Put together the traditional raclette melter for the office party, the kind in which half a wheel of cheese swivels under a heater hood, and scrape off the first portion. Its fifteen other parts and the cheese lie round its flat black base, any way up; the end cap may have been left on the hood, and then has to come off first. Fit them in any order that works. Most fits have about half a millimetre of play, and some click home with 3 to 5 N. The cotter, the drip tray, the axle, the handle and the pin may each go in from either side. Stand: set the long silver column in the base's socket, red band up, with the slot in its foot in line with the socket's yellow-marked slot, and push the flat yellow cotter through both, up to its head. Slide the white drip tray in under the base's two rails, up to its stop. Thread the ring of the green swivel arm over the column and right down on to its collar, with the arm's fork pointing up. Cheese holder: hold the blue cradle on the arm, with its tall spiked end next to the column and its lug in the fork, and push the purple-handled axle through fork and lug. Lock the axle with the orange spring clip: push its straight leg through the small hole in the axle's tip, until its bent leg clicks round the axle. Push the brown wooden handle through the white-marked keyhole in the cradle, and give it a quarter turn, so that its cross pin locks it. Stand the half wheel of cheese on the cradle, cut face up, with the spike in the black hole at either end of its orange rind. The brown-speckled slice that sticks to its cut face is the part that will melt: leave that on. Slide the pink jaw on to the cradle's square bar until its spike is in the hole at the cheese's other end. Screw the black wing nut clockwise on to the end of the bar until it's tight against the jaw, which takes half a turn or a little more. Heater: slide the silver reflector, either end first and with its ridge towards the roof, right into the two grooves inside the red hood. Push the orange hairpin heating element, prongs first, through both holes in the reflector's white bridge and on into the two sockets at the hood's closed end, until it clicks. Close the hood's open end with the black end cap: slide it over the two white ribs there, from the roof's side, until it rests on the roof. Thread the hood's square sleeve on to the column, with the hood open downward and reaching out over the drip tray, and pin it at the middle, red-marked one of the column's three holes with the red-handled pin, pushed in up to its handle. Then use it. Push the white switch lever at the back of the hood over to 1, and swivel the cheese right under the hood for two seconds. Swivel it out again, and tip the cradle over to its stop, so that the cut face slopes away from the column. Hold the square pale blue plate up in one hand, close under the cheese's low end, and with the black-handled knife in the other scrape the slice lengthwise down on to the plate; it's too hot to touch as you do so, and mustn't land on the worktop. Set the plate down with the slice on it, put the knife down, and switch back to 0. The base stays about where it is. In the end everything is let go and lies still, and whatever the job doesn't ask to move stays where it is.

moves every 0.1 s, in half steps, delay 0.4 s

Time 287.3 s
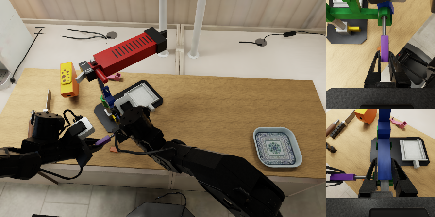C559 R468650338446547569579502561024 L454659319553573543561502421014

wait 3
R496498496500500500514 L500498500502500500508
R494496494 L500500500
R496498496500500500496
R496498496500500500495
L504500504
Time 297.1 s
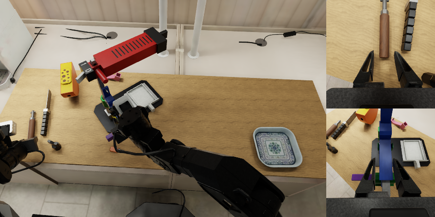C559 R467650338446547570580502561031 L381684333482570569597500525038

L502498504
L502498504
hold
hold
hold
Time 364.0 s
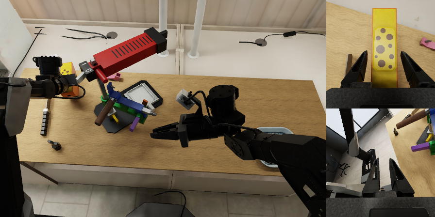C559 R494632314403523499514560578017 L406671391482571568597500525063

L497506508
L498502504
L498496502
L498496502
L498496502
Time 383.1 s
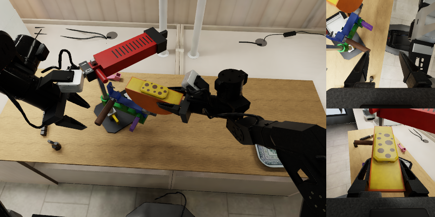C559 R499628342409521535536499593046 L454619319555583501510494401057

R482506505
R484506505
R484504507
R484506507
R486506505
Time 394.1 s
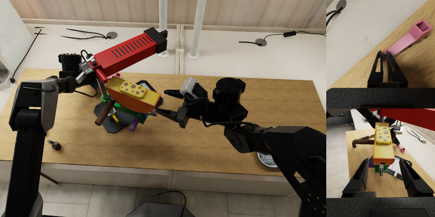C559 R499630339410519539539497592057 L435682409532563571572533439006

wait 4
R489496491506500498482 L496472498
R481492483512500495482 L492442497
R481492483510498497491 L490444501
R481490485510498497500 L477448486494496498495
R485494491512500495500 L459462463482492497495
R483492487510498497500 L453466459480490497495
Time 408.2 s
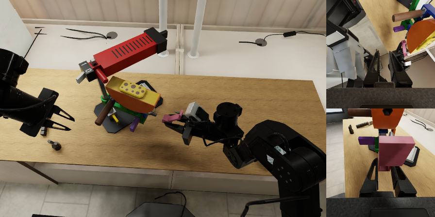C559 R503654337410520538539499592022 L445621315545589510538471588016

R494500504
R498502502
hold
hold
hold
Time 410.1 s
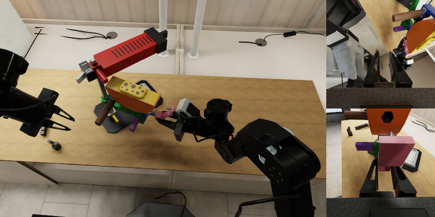C559 R497654340410520538539499592022 L445621315545589510538471588016

R486500505
R488500503
R492500503
R492500503
R492500503
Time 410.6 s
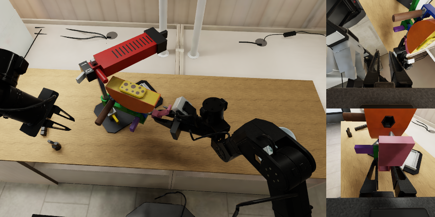C559 R495654341410520538539499592022 L445621315545589510538471588016

R490500505
R488498505
R490498505
R492498503
R492498503
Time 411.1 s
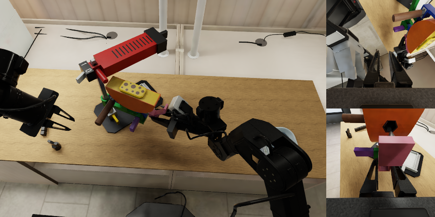C559 R493654342410520538539499592022 L445621315545589510538471588016

R492498503
R492498503
R490498505
R486498505
R488498505
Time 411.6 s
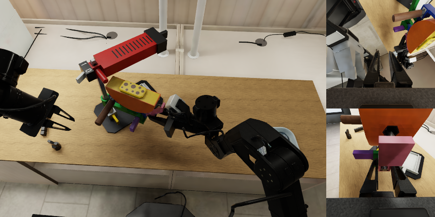C559 R490654343410520538539499592022 L445621315545589510538471588016

R492498503
R494498502
R492498503
R492498503
R494498502
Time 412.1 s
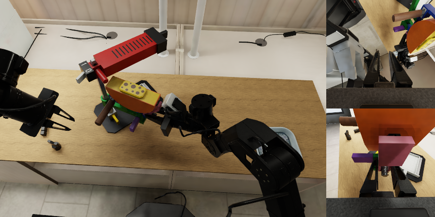C559 R488653344410520538539499592022 L445621315545589510538471588016

R496498502
R500500500
hold
hold
hold
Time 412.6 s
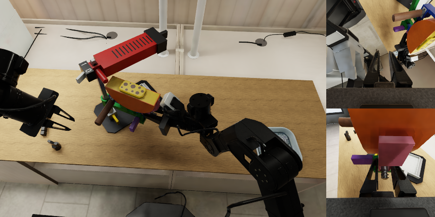C559 R487653345410521538539500592022 L445621315545589510538471588016

R500502500498500500514 L480522497494498502510
R500502500500500500512 L458544497488496505510
R500502500500500500507 L466536498490496505505
L464536507490498505500
L457542511488500503500
L447550514484496503500
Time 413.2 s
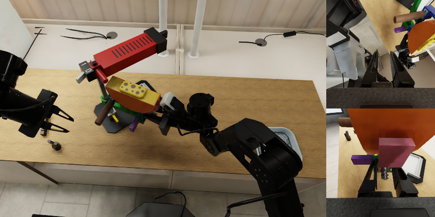C559 R487654345410521538539500592032 L441624314544589507537474589025

R516494495 L445552518484496503500
R529492488 L445546522488498503500
R537488485 L445544522488498501500
R543482489 L446546524490498501500
R543484489 L446548524490498499500
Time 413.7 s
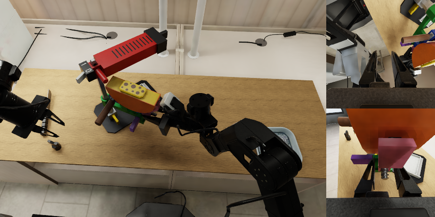C559 R487654345410521538539500592032 L432633317542591500537482591026

R541488487 L447546522490498499500
R528492492 L445548522490498499500
R512492499 L447550520490500497500
R504494502 L447550520490500497500
R504494502 L449554518490498497500
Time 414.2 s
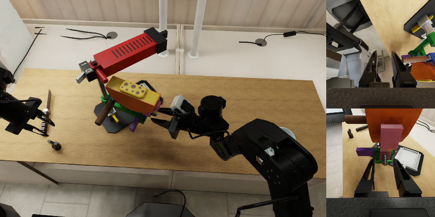C559 R496652340410521537538501592032 L417646323542590492537491592026

R504494502 L455552515494498496500
R504494502 L463546511494498496500
R504496502 L472534508
L482530507
L490528503498502500500
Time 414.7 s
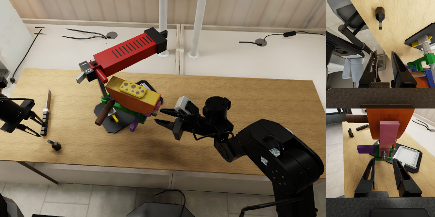C559 R497652340410521538539501592032 L405658327545588485537497593026

L492524501
L494522500
L496518500498500498500
L496516500
L494518500
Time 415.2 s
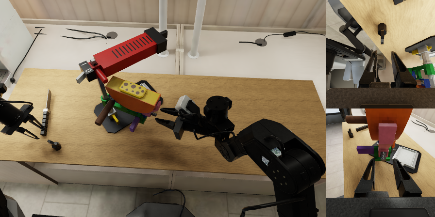C559 R497651340410521538539500592032 L402664328546587483537499593026

L494516500
L496512498
L500506498
L500504500
hold
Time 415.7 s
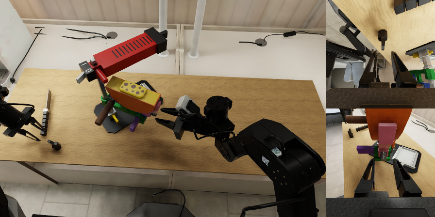C559 R497651340410521538539500592032 L400669329547586482537499593026

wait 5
L510514497498498500500
L518524493
L521524490
L518518493
L514512497
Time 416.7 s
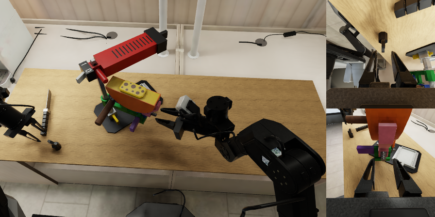C559 R497651340410521538539501592032 L400670329547586482537499593026

L510510497
L510510497
L510510497
L510510497
L510508497
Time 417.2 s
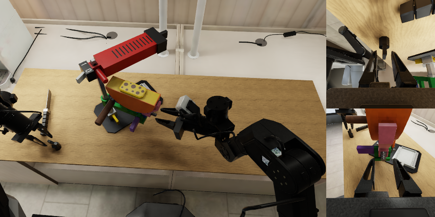C559 R497651340410521538539501592032 L403676327547586481536500593026

L506504500
L504500502
hold
hold
hold
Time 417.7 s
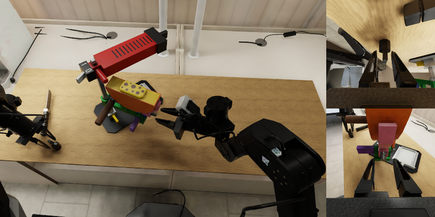C559 R497651340410521538539501592032 L405679326547586481536501593026

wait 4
L500498500500498500474
L500498500500498500474
L500500500500500500489
L500500498500500500494
L500500498500500500493
L500500498500500500493
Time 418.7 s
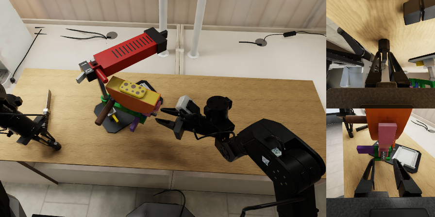C559 R497651340410521538539501592032 L405679327547586482536500593008

hold
hold
hold
hold
R507498520502504498509 L498478500500500504493
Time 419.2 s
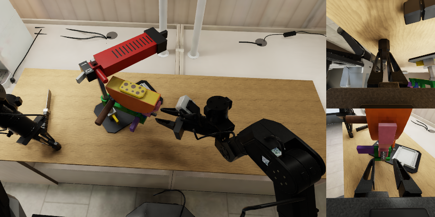C559 R497651340410521538539501592032 L405679326547586482536500593008

R515496541502508498509 L496458500499500508493
R522494553502510498505 L494468496497504518493
R524494554502510498500 L493494492498506526493
R524500550498510496500 L503504488496506526493
R526500550498512496500 L507504487494506525493
R527496548500512498500 L511502489494508523493
R529498548500510498500 L513500489495510520493
R531502548498510496500 L515500487495510520493
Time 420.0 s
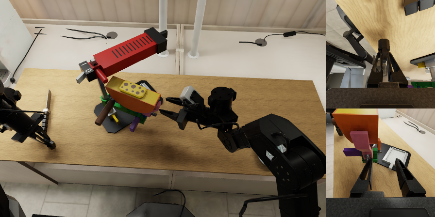C559 R502649349412521543544498590041 L404674325534592479537507593008

R531502548498512496500 L513498487495508520493
R533498546498512496500 L513498489495510520493
R533500544498512496500 L513498489497510520493
R535500544496512496500 L515496489497510520493
R537502542496510496500 L515494487498510522493
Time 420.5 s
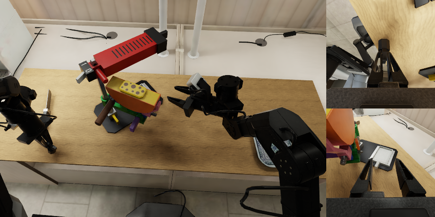C559 R509648361417524551552498585041 L406675322514595473540520590008

R539502541496512496500 L513494487500510524493
R539502539496512496500 L513494487500512526493
R541502537494512496500 L515490487502514530493
R543504537494512496500 L517488487504516532493
R545504535494514496500 L517484489508518533493
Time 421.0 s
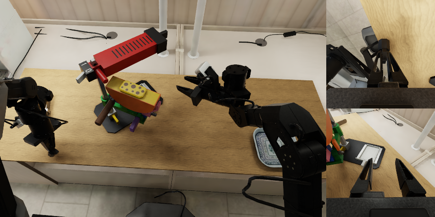C559 R518647372424528558561498580041 L408674319490595470542531585008

R544506533494514496500 L515480491510518533493
R548506531492514497500 L517480491510516531493
R552506532490514495500 L516480493512516529493
R563508534488518495500 L514484495512514523493
R568508531486520495500 L512486497509512517493
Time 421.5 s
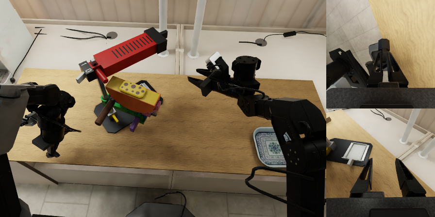C559 R528647380431533565568500573041 L411670316460589478542539582008

R558508524488516497500 L508490497507508512493
R559510518486516497500 L508490497507508510493
R567514513480520495500 L506490500507508512493
R565514511482520497500 L506490500507506510493
R565514505480522497500 L508490499507506510493
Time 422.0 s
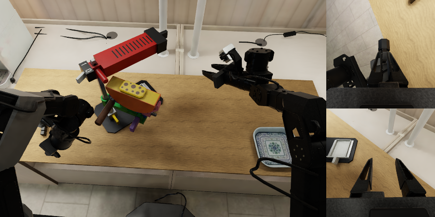C559 R543647387442542570578503563041 L414666315442581491543540581008

R568520495474524498500 L508488499509508511493
R550514495482516499500 L508492499505506508493
R547510487482518499500 L518496501506508506493
R550512476474522500500 L526498504511512507493
R547512463468524500500 L540502503513518507493
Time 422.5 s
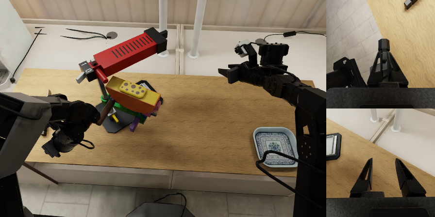C559 R557650388454555570587510549041 L415664315435576499543539581008

R545502459470526502500 L548506505512518505493
R524500444470524504500 L554506504514518503493
R512500437470522506500 L557506506516518503493
R497492430471522510500 L552508504514516499493
R487488427473522510500 L548508505512514497493
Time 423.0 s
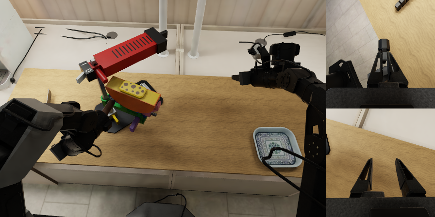C559 R571655381468572561595520525041 L422664316431572513550533580008

R488490449482514505500 L528506504508508499493
R475482454489510509500 L530506506508508497493
R468480446487514513500 L539508509510508493493
R464478438485514515500 L543508509512508493493
R456468443491512517500 L551512508511508491493
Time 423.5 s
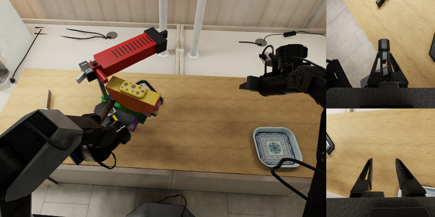C559 R572652366473582550595530502041 L434665317435570530560523577008

R452466447493510519500 L561514510513508487493
R450466447495508518500 L565514509515510485493
R468476468499506512500 L542510505509508491493
R462476473501504514500 L546510505509506489493
R450472471499506520500 L563514506511506483493
